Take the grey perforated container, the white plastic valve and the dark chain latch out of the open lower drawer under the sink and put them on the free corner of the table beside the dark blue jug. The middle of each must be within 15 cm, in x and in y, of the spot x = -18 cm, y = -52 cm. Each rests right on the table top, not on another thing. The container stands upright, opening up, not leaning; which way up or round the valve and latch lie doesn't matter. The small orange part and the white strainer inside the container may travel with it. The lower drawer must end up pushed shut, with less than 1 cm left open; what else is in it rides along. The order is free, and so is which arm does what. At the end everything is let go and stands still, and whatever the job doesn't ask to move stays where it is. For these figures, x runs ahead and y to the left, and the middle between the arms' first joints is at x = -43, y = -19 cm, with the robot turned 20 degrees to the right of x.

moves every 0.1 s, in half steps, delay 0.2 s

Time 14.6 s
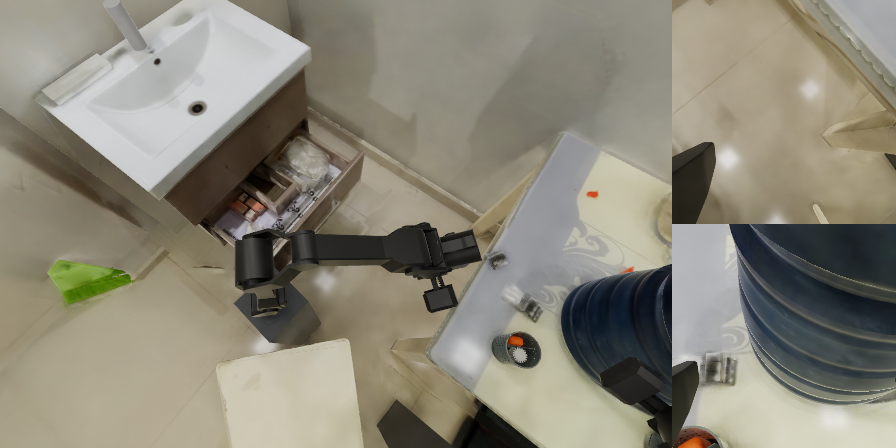C568 R631641238550567554573500432086 L553680299542590511528498404079

L407522596495462507500
L407524596495464507494
L405526597496464506500
L400530591496462506493
L397534586495460507500
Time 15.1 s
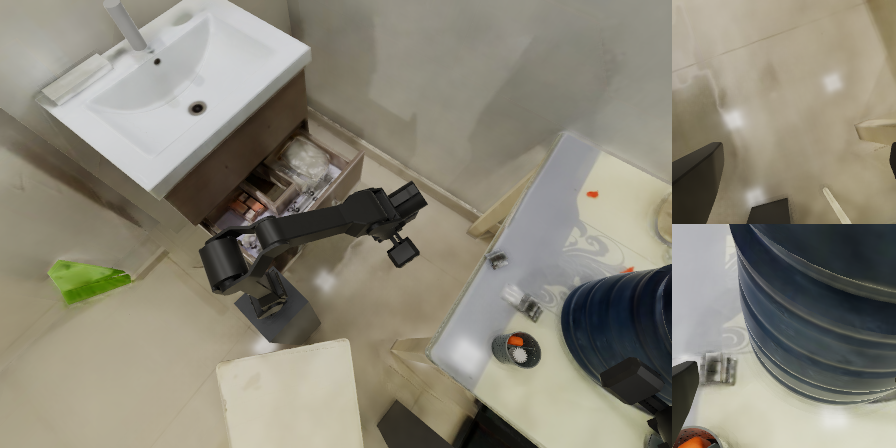C568 R631641238550567554573500432086 L529685323532593520558498419066

L393540577495460507492
L389544569495460509500
L386550558494466510500
L383552552492470511500
L381560540490474512500
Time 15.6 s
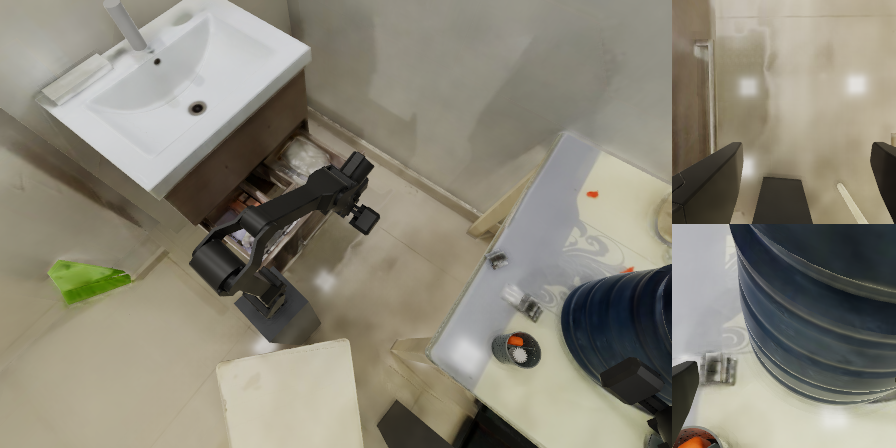C568 R631641238550567554573500432086 L502695341518595524582499443057

L382564531489476514500
L381566520489476514500
L382568513488478512500
L382572504490478512500
L383572501490478512500
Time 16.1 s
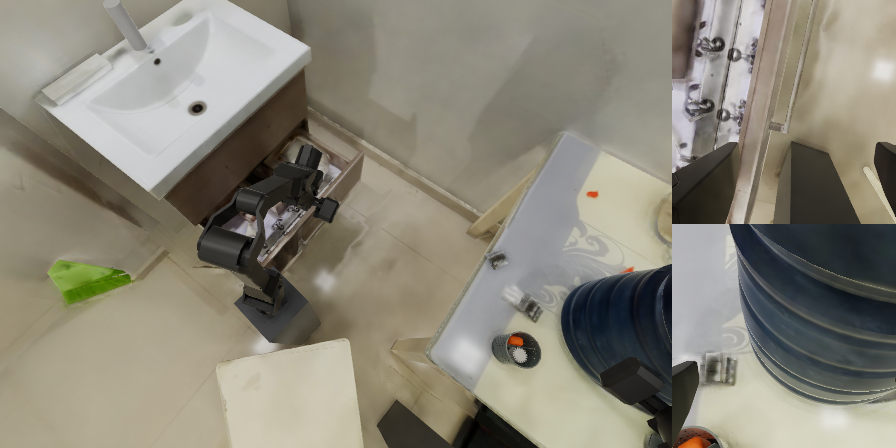C568 R631641238550567554573500432086 L472711348503598517592504462057

L382574500490478512500
L383572501490478512500
L387580501488476512500
L393586503489476514500
L408600503495486507500
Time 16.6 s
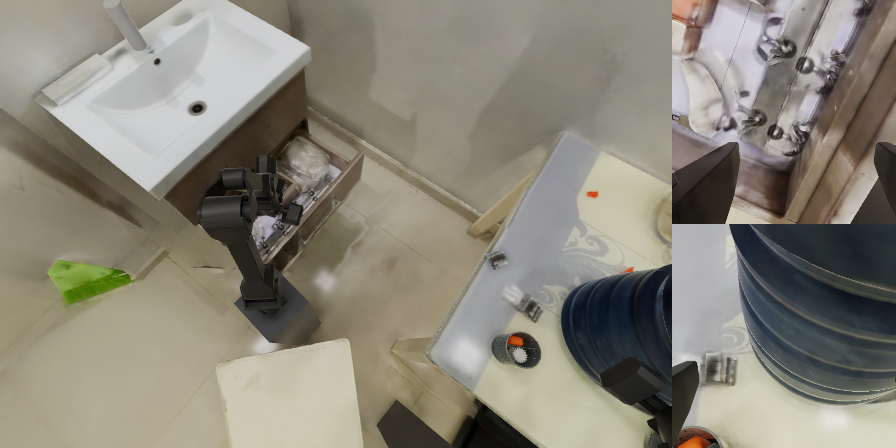C568 R631641238550567554573500432086 L444729348491599507597510480057

L418608504
L434610506
L447608510
L467580505
L479550503
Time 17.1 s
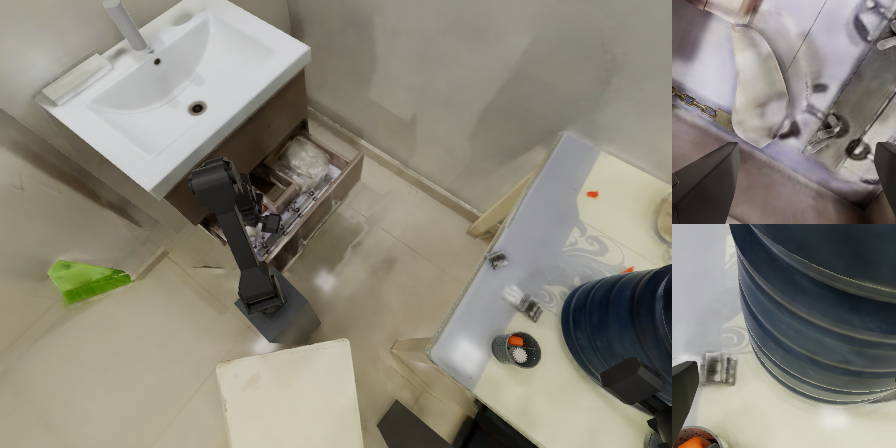C568 R631641238550567554573500432086 L425756348488599504598513486057

L491522504
L496506502
hold
hold
hold
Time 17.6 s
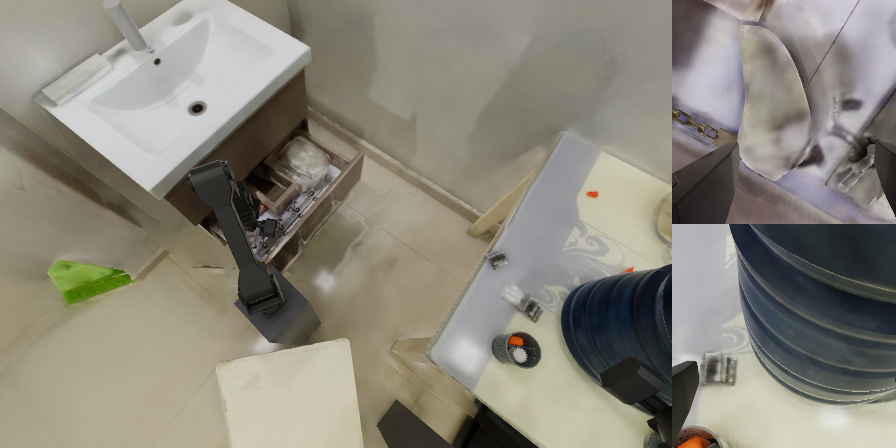C568 R631641238550567554573500432086 L422762348488599504598513486057

hold
L485522510
L472542520499500503500
L472554520
L481554516
L490548507
L495538503
L499522503500500500467
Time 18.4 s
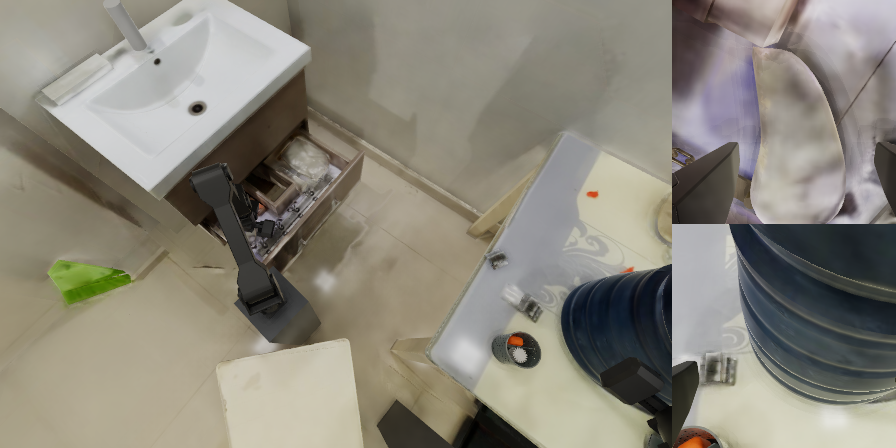C568 R631641238550567554573500432086 L417774352487599504598513486057

L498508501500500500467
L500500500500500500481
L502500499500500500485
L500500500500500500486
L500500500500500500486
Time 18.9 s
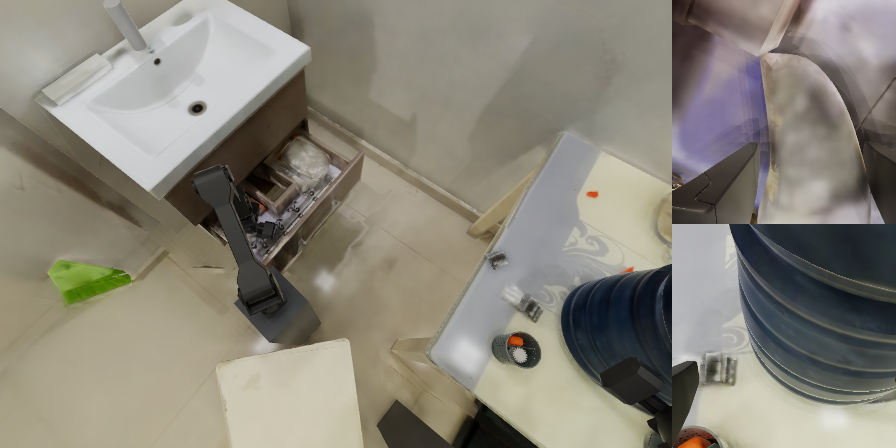C568 R631641238550567554573500432086 L417777352487599504598513486040

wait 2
L504478503
L508458503
L519440498
L531436490
L528448489
L521464492
L509482496
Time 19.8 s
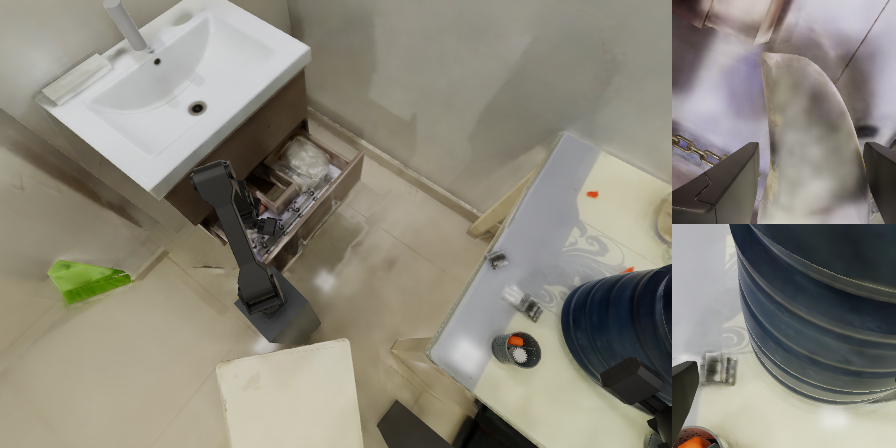C568 R631641238550567554573500432086 L422764351487599504598513485040

L503494496
hold
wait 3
L509472500500504500490
L516444501500506500490
L531408500500510500490
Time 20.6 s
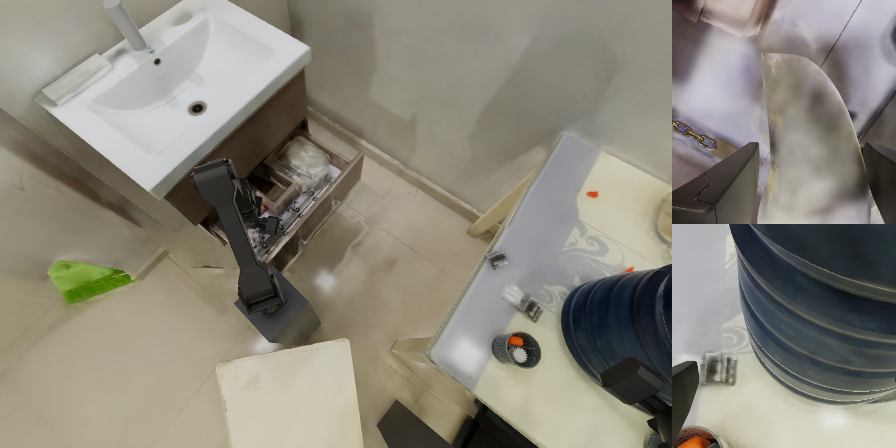C568 R631641238550567554573500432086 L424760351487599504598513485040

L542384500500512500490
L562378499500518500490
L574382497500520500490
L595400494502530499490
L609414491502540499490
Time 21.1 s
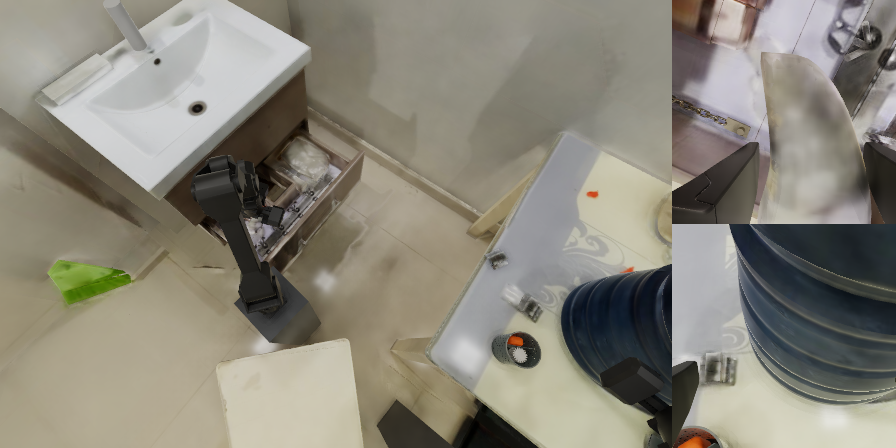C568 R631641238550567554573500432086 L436733352488599506595514472040

L624432489502544499490
L626440490502542499490
L629444486502542499490
L628444484502542499490
L629446477502544499490
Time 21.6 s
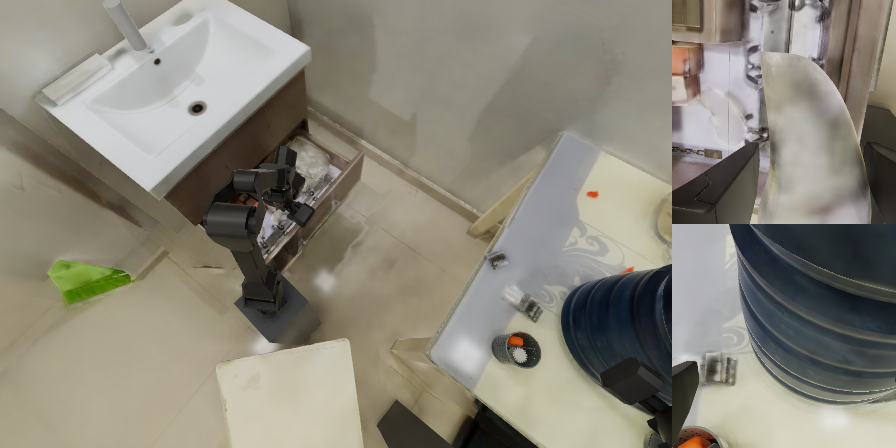C568 R631641238550567554573500432086 L465715349491599511580514441040

L629448468504544498490
L625452455504544498490
L620454446503544501490
L617458434502544499490
L613462427501544497490
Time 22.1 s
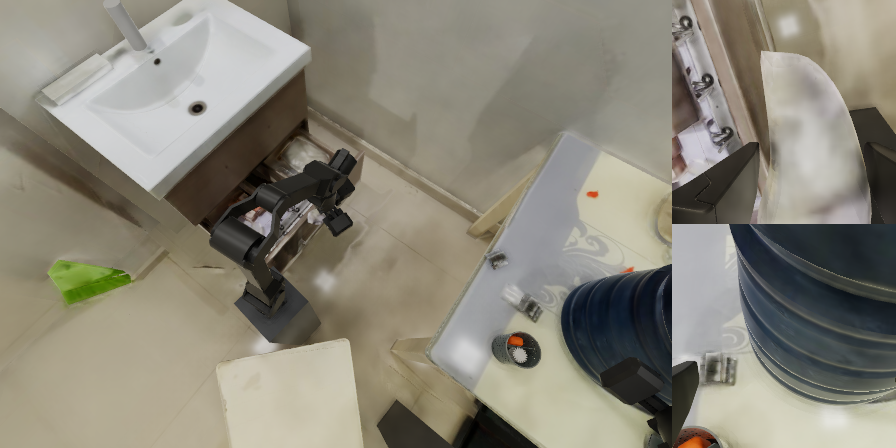C568 R631641238550567554573500432086 L497703341497599516551515415040

L608466416501546497490
L605468409501544497490
L598474399501542497490
L594474396501542497490
L591478394501542497490
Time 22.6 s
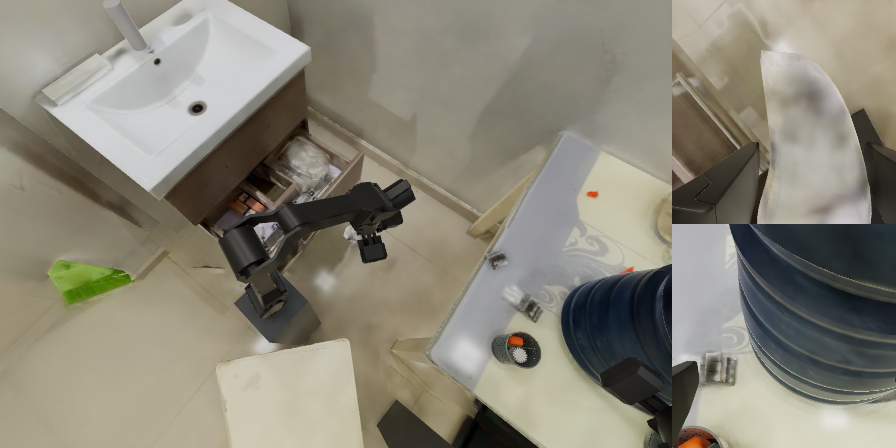C568 R631641238550567554573500432086 L524695320505598517516516403040

L591478394501540497490
L591480394501540497490
L590482392501542497490
L586488389501542497490
L586490389501542497490
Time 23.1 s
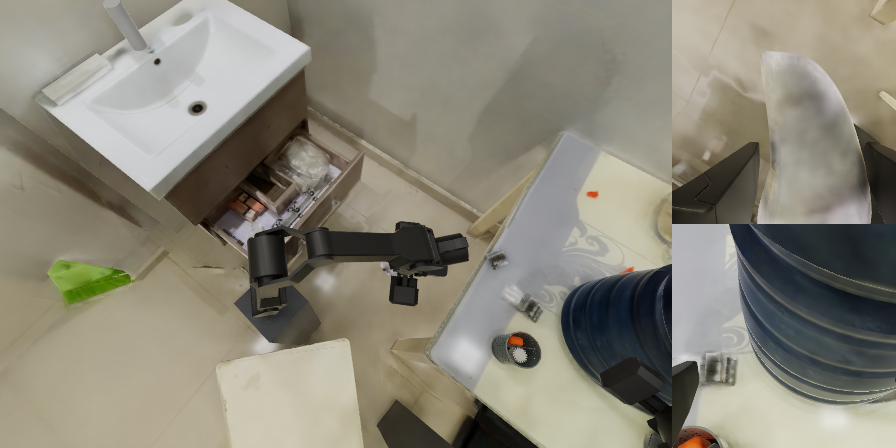C568 R631641238550567554573500432086 L547690293513598514481516403040

L583498386502532499490
L581504383500522500490
L578512382499518498490
L576518383499518498490
L567520392499518498490
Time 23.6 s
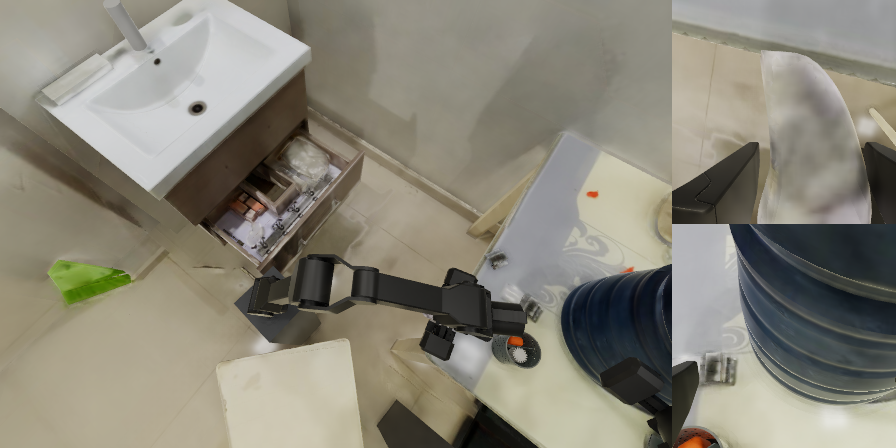C568 R631641238550567554573500432086 L567691265517598510456517412040

L561522401500516500490
L545530436500508500490
L529536464498504501490
L516538488
L513534494
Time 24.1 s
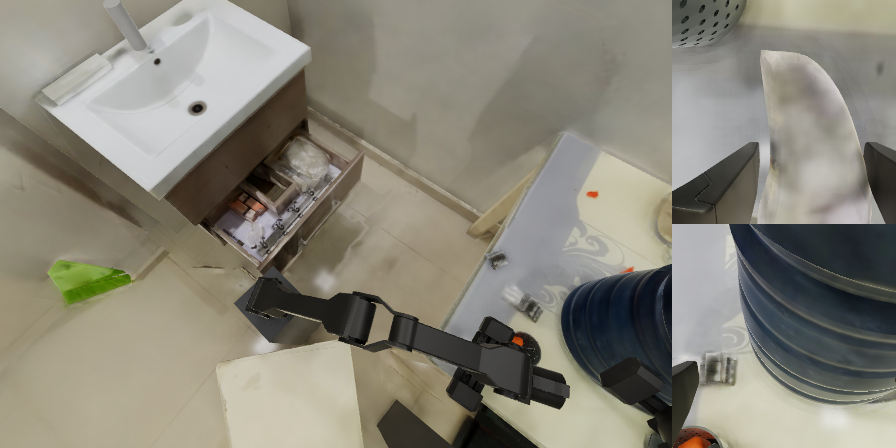C568 R631641238550567554573500432086 L581698245518598508447517417040

L505522497500500500518
L502506499500500500518
L500500500500500500514
hold
hold
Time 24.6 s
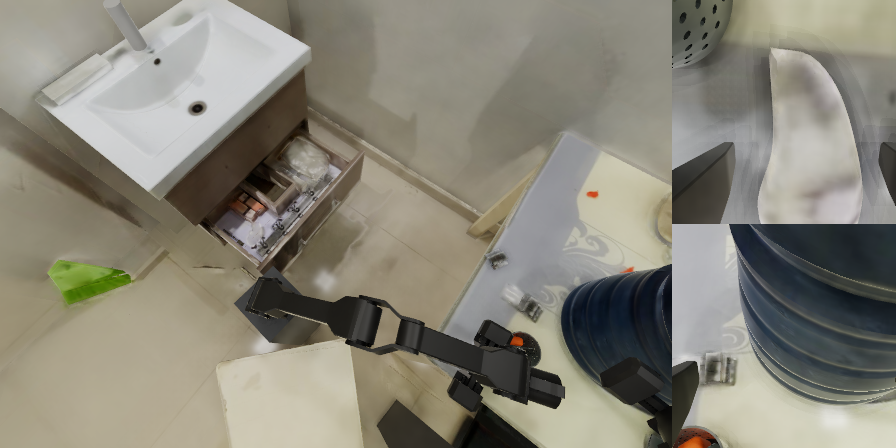C568 R631641238550567554573500432086 L582703244518598508447516417057

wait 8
L492470497
L487442495
L469430524495488498500
L452434557491474500500
L439460594487458500500
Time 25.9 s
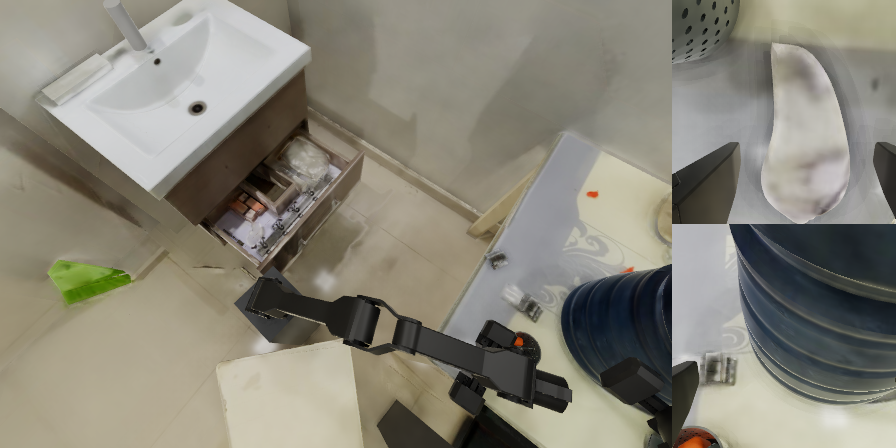C568 R631641238550567554573500432086 L579694245518598508448516416057

L434480612482450500500
L428498622482448500500
L425500621482450500500
L422506618485444501493
L421512616487436500493
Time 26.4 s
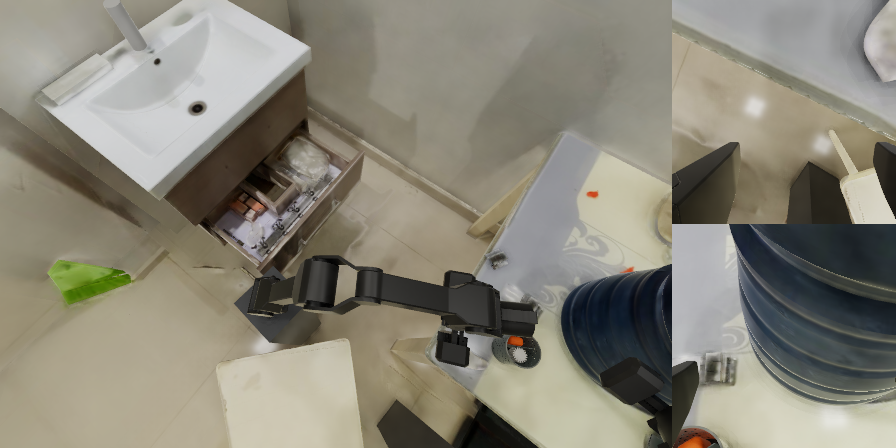C568 R631641238550567554573500432086 L562687273517599502487504401057

L416520612491428500487
L416524610493426499495
L413530609494426501485
L412532607494428501500
L409532606494430501484
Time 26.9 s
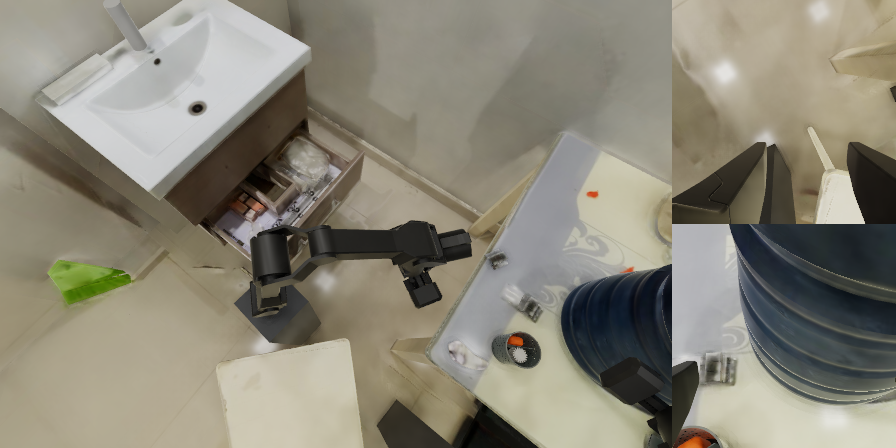C568 R631641238550567554573500432086 L541692301515599504547497412037

L411530605494430501500
L410532604494426501484
L407536601494424501500
L401540595494418501482
L399544589494416501495
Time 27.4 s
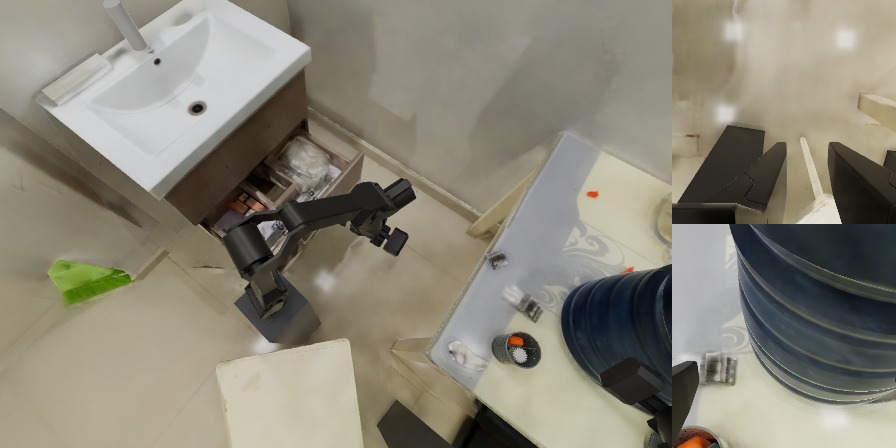C568 R631641238550567554573500432086 L517699327510599508590494458004

L393548581495418503500
L389552574495420504500
L383558557495418504500
L382562546495414504500
L379566534495412504500
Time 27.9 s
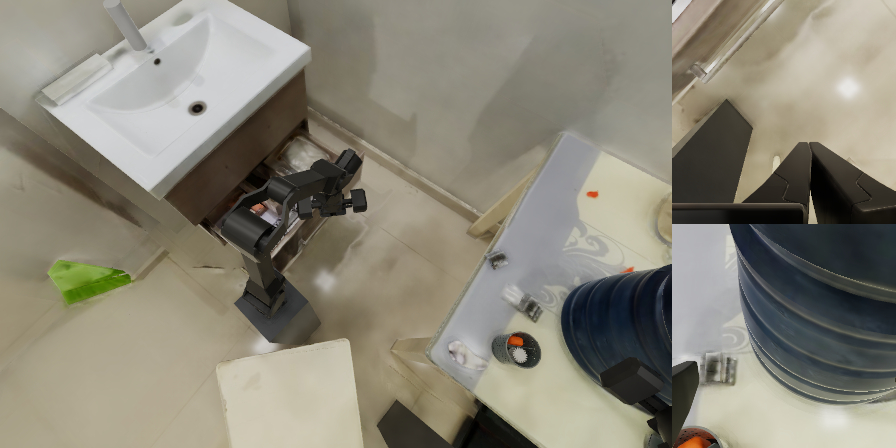C568 R631641238550567554573500432086 L490712345501600509596497528000

L378568533495410504500
L395576527496418502500
L415580526496428502500
L445588524497442499500
L462594523498450496500
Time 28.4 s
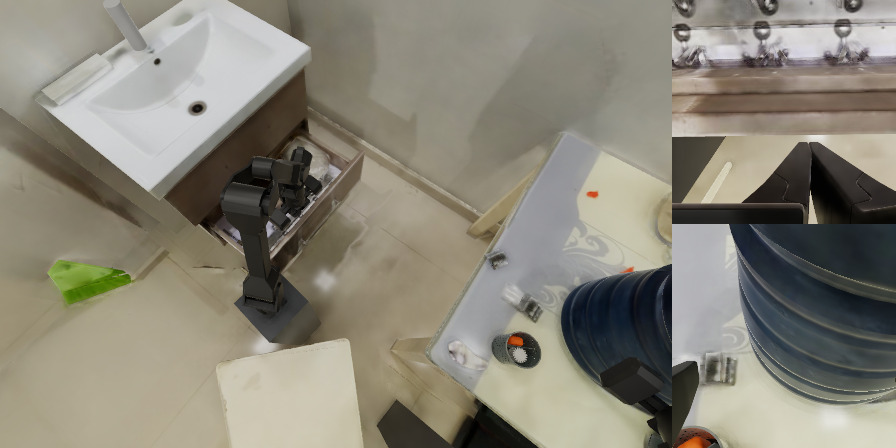C568 R631641238550567554573500432086 L464729352493600502553502585000

L490572507498470496500
L511544490498486496500
L514518491
L504508494
hold
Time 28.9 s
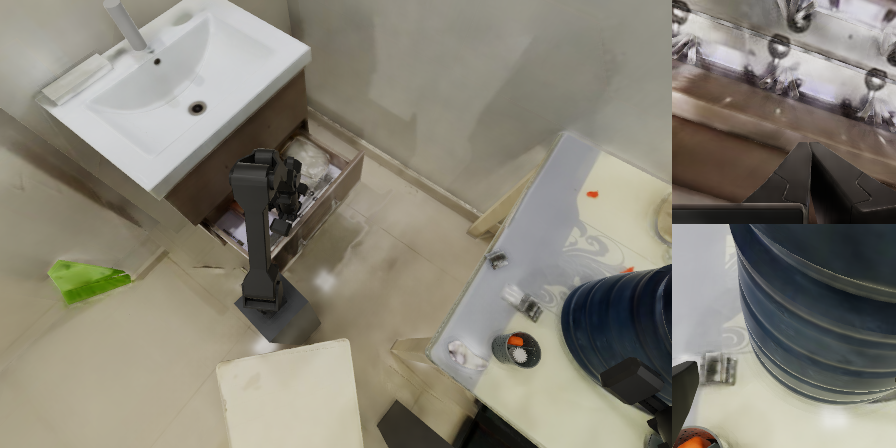C568 R631641238550567554573500432086 L461744352494600499531503595000

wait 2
L511500490
L523502482
L530500479
L528500480
L531500476
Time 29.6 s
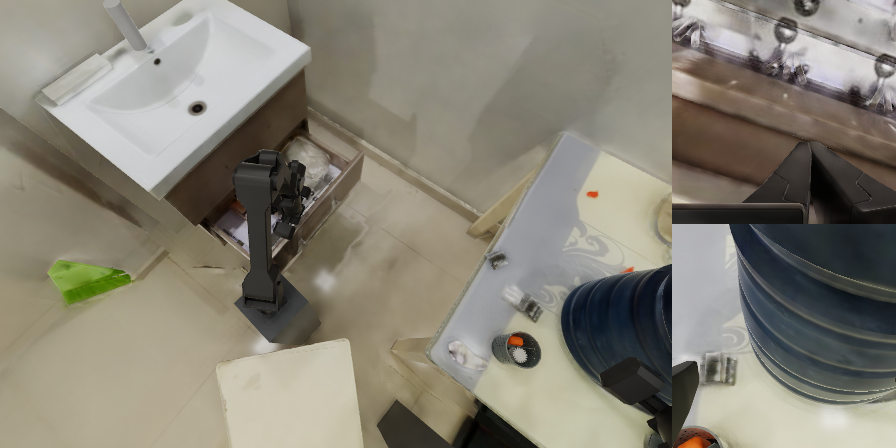C568 R631641238550567554573500432086 L463744350492600500531503595000

L532500478
L528500480
L523502482
L513500489
L506500495
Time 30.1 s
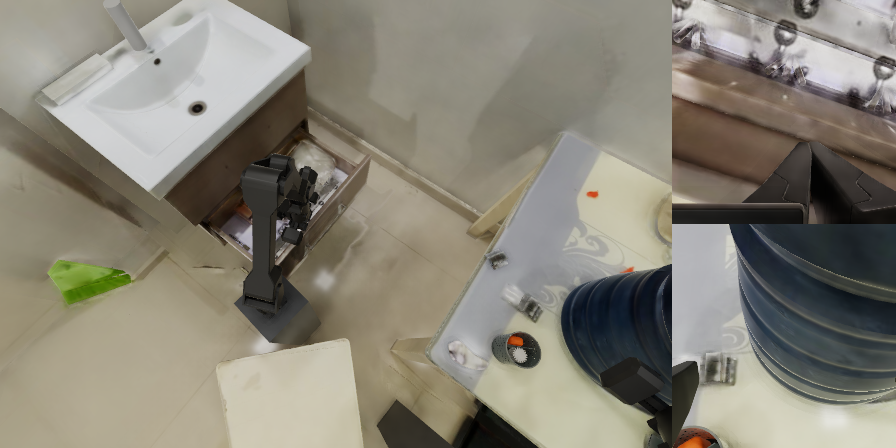C568 R631641238550567554573500432086 L470744345493600499531503595000

hold
hold
L473498504501490502500
L448496512500478504500
L419500508500448513500
L404504500498426523500
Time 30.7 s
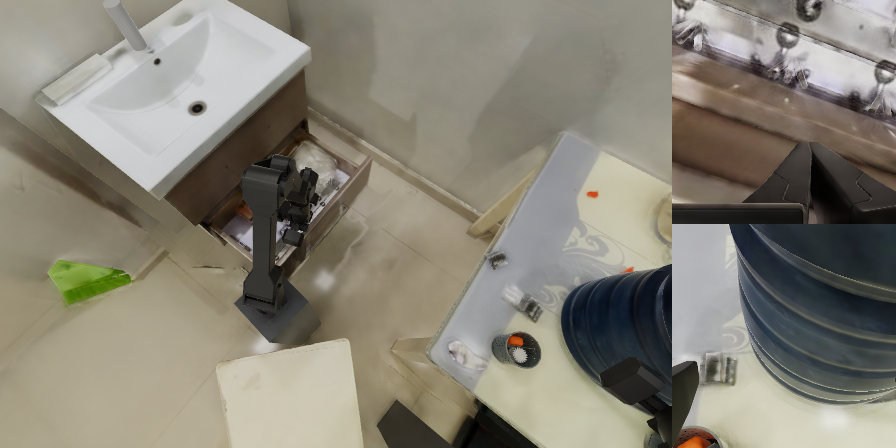C568 R631641238550567554573500432086 L466744346492600499524503597000

L399512489496416529500
L402516486496416529500
L404530480494422525500
L402544477493428523500
L408562471490438520500
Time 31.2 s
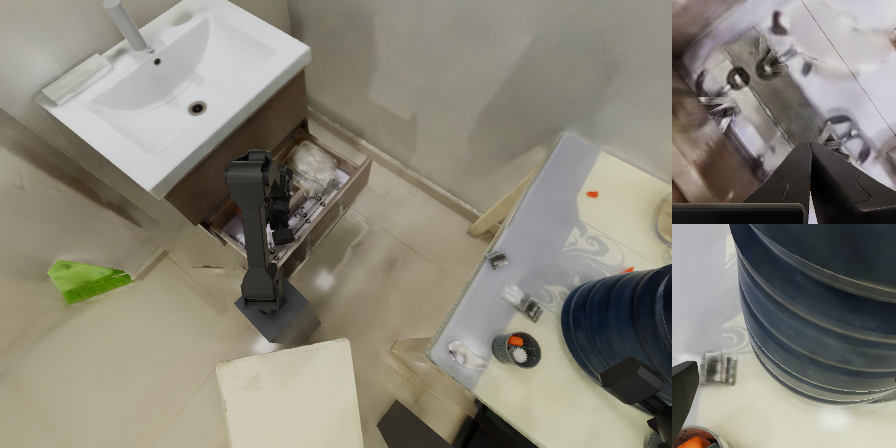C568 R631641238550567554573500432086 L443748343475595484457504590000

L414574469488444517500
L419576479490462512500
L420574492495476507500
L439554503498490505500
L458536505
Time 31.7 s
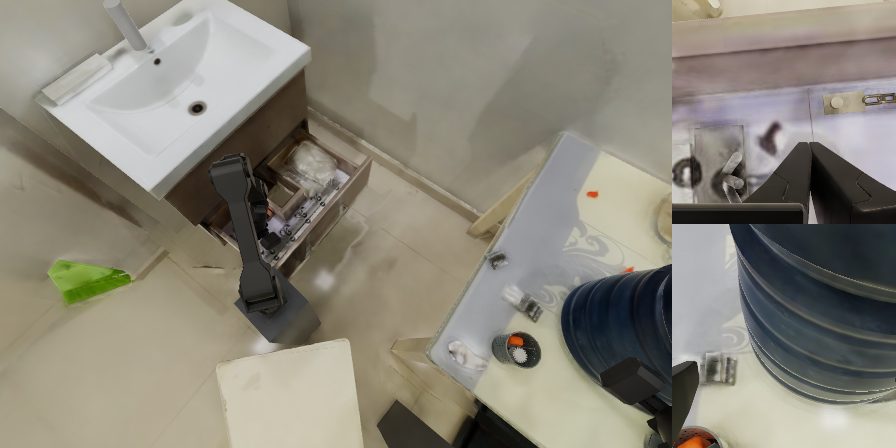C568 R631641238550567554573500432086 L423765337473590465424503565000

L480516505
L493506503
hold
hold
hold
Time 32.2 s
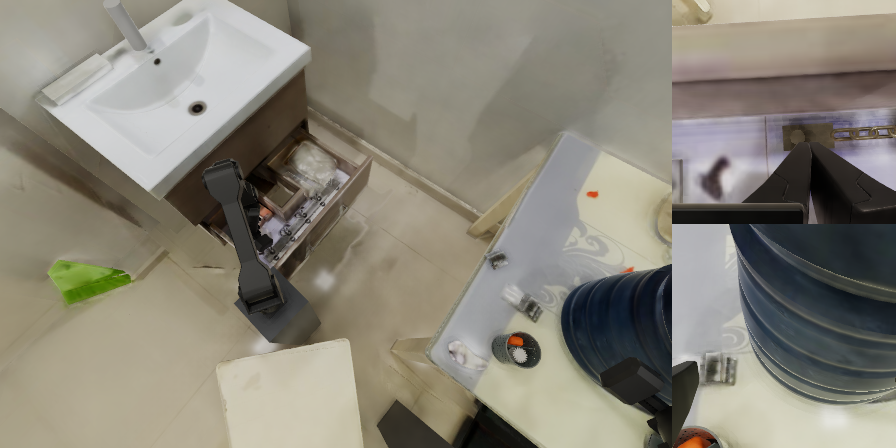C568 R631641238550567554573500432086 L418770337473589465424502565000

hold
L495510494
L489518487
L489520487
L491514491
L495514494
L498516496
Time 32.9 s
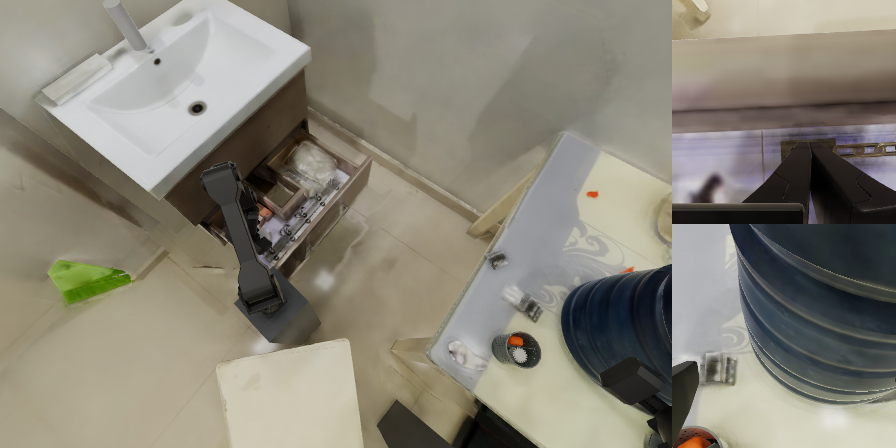C568 R631641238550567554573500432086 L416773335473589465423502564000

L500514500
L501510502
L499506503
L498504501
L503502501
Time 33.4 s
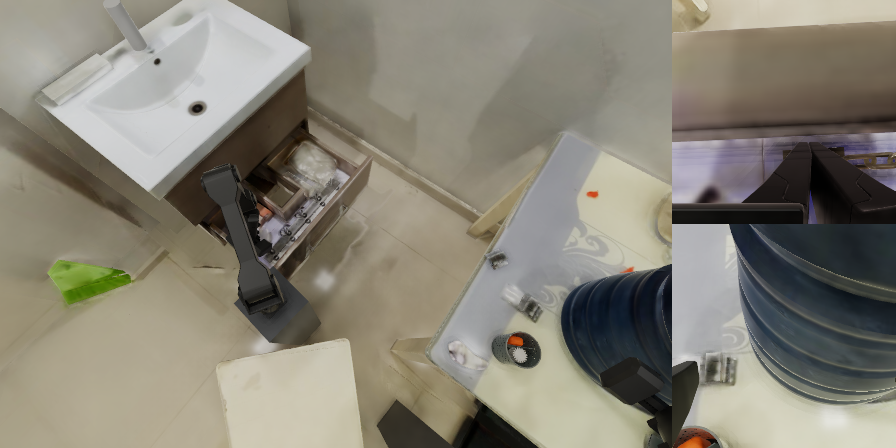C568 R631641238550567554573500432086 L416776335473589464423502564000

L507502501
L514502497
L522502496
L527500496
L529500495
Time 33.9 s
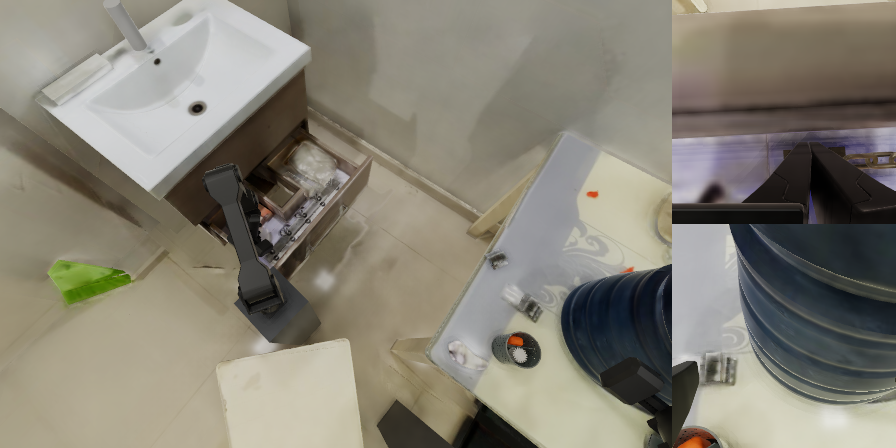C568 R631641238550567554573500432086 L418776334472589464424502565000

L527502496
L523502498
L518500500
L513500500
L506490499
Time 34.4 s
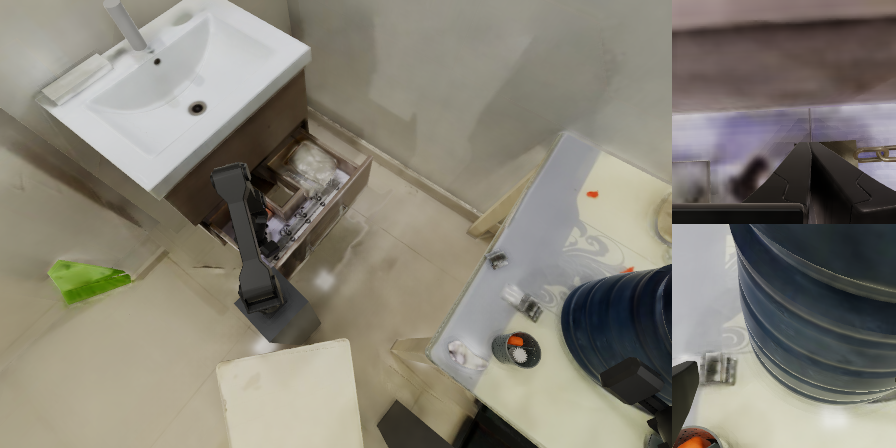C568 R631641238550567554573500432086 L423776334472589465424502565000

L503480501
L482484495507496488500
L464494491514494478500
L472510493512496483500
L493518499504500494500
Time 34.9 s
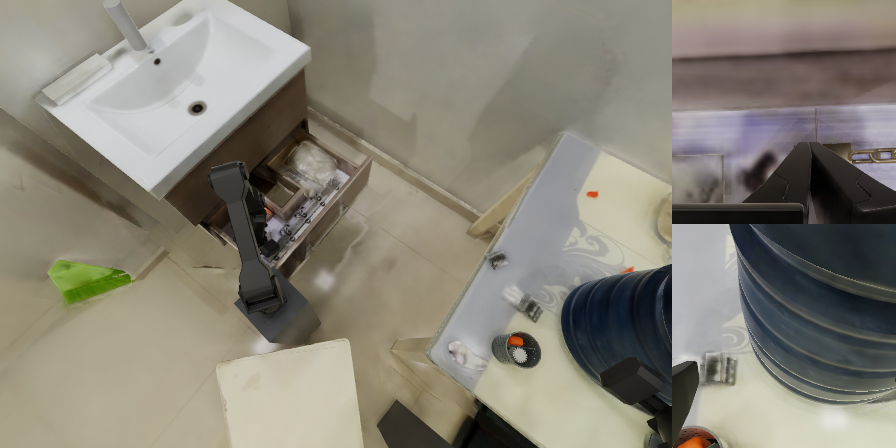C568 R631641238550567554573500432086 L421773332480593468422505562000

L503516501
L500510500
L503504507505494497500
L510502511511488495500
L511500514511486495500
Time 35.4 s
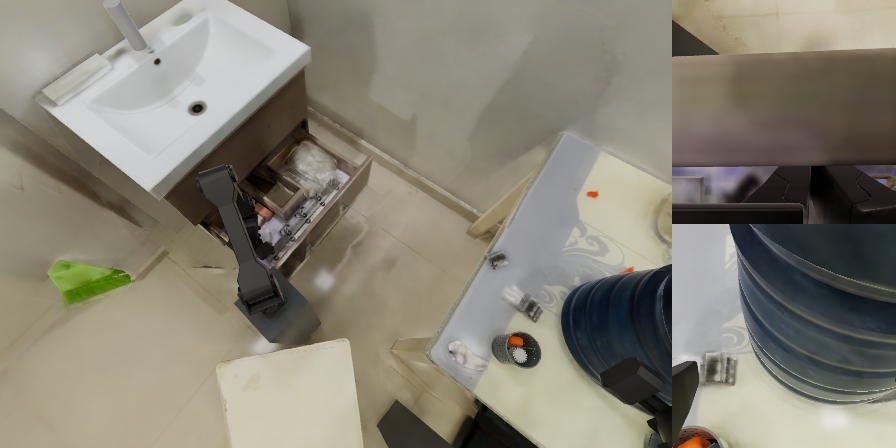C568 R631641238550567554573500432086 L420776332483594470422506562000

L510500515508486498500
L510500515506486499500
L508500516506486499500
L508500516506486499500
L508500516506486499500
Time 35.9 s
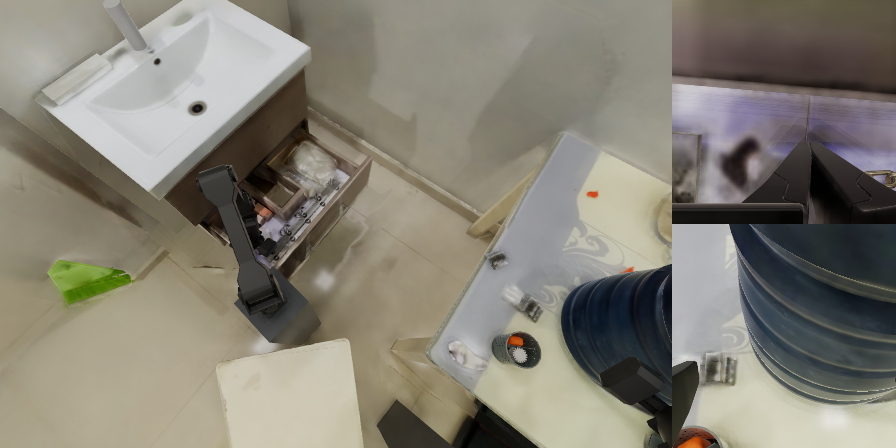C568 R631641238550567554573500432086 L423777336489596475414504551000

L508500516506486499500
L508500516506486499500
L507500519506486499500
L506500517504486500500
L504500518505486502500
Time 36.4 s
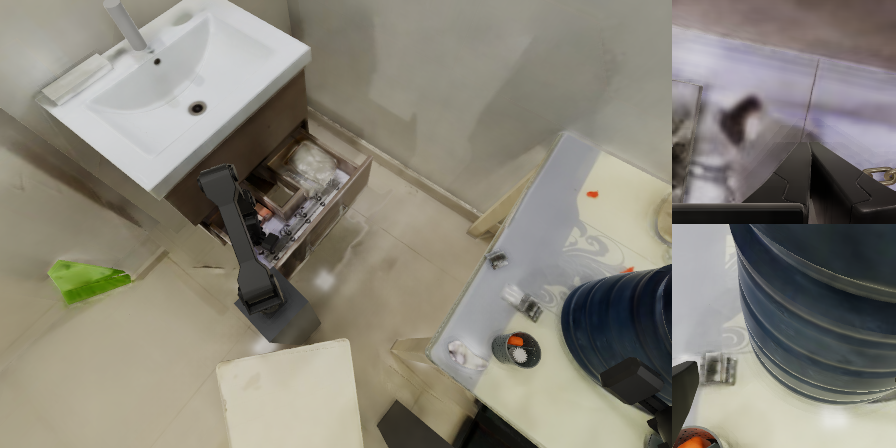C568 R631641238550567554573500432086 L425777339492597478409502540000

L504500518505486502500
L504500518504486500500
L504500518504486500500
L503500516504486500500
L503500516503486501500
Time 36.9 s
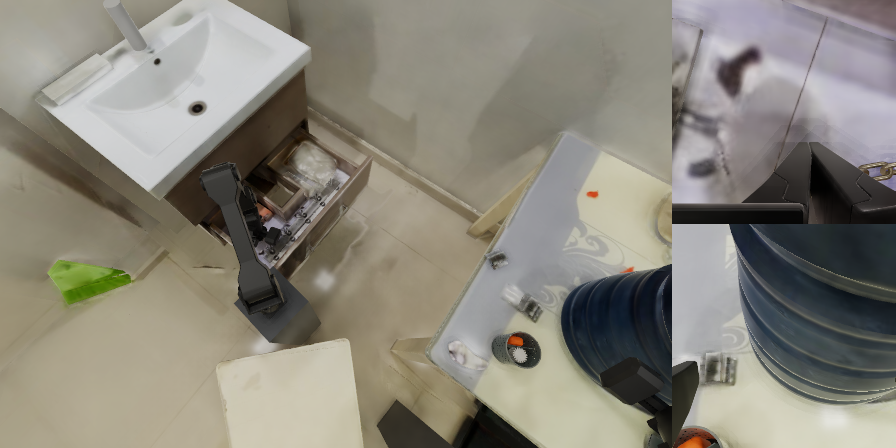C568 R631641238550567554573500432086 L426777344494598481404499529000

L502488508503490501500
L500478500
L500482500500520500514
L500492504497542499507
L500494509497562499507
